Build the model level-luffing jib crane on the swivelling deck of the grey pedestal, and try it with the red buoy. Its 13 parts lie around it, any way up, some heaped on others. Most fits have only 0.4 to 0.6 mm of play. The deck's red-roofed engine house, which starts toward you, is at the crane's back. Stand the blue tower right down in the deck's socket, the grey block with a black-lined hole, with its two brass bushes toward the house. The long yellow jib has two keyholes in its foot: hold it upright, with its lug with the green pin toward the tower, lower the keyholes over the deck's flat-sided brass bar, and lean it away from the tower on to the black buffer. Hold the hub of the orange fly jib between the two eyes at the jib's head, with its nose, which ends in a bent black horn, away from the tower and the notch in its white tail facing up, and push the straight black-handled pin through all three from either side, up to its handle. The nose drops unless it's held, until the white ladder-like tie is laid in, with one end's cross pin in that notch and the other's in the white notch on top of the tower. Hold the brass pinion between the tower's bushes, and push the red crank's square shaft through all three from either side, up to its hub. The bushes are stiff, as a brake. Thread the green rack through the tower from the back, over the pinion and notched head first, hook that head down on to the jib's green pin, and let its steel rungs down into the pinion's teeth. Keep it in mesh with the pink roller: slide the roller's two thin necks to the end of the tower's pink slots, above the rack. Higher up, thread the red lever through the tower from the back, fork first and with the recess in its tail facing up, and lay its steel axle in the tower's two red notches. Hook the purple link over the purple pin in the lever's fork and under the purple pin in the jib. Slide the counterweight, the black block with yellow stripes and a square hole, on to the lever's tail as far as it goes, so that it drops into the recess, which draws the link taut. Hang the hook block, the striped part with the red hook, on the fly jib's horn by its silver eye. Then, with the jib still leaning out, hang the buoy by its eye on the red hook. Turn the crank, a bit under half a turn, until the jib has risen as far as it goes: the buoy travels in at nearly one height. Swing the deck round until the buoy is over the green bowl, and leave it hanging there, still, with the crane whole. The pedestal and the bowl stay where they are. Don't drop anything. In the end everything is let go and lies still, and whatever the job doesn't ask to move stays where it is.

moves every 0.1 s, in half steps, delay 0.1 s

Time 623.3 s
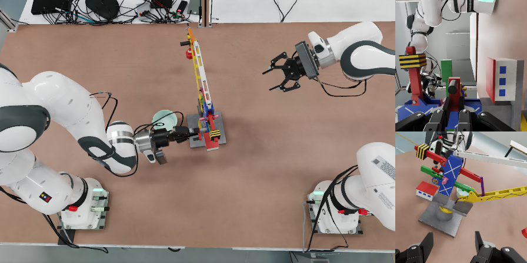C568 R556694380418557489463463585063e692633305 L491718341599499517500600502016e390604312

L500502500526500505490
L500504500540500507490
L500504500550500509490
L502504500560500510490
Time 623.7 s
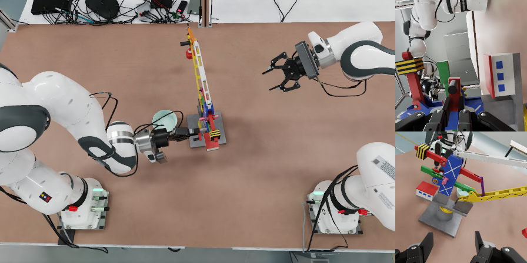C568 R556694380418557489463463585063e692633305 L491718341599500517498599516016e391604312

L502504500566500512490
L502504500570500512490
L502504502572500512490
L502504502574500512490
